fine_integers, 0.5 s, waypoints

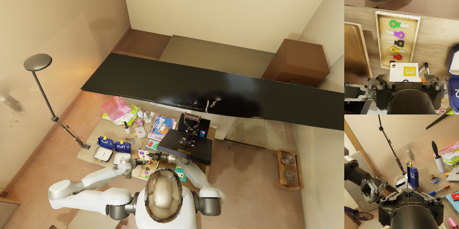R 400 157 145, 24 96 -18, 84 -29 -45, 3. L 367 194 106, 47 -28 -84, 23 95 -20, 99. Camera -101 -20 1455, 56 -2 -83, -2 -100 1
40046,15718,14451,-16867,-7673,-9602,299,36700,19449,10566,2300,25940,-3391,9922

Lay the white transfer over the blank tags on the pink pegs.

39136,14345,15297,-16188,-9375,-11185,0,34097,20221,14600,181,27254,-4225,9990
